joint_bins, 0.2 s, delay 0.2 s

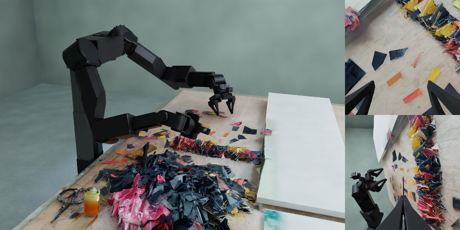R joints -34 23 16 -78 -93 -30 68, 548 -158 153, 35 82 -45, -18 -41 -89, 1. L joints 47 -27 -38 70 50 -22 -67, 578 158 126, 37 -41 -83, -71 -71 3, 79. Camera 980 -1734 812, -32 88 -34, 94 34 0

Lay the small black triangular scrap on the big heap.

128 135 125 129 128 125 129 0 125 128 131 128 123 140 131 203
